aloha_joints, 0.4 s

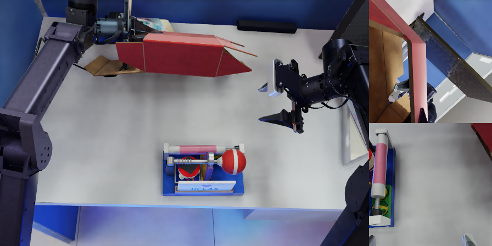R joints -6 114 98 -75 -46 -92, 390 -223 166, 7 73 -68, 100 -9 1, 73. L joints -13 145 134 -23 64 -101, 561 28 195, 16 -96 -22, 71 -4 70, 2. Camera 6 4 868, 43 -5 -90, -1 -100 5
[-0.223, 2.531, 2.338, -0.402, 1.119, -1.768, 0.03, -0.105, 1.990, 1.718, -1.305, -0.811, -1.606, 0.83]

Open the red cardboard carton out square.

[-0.226, 2.534, 2.338, -0.430, 1.141, -1.757, 0.00, -0.135, 2.213, 1.980, -1.406, -0.906, -1.667, 0.93]
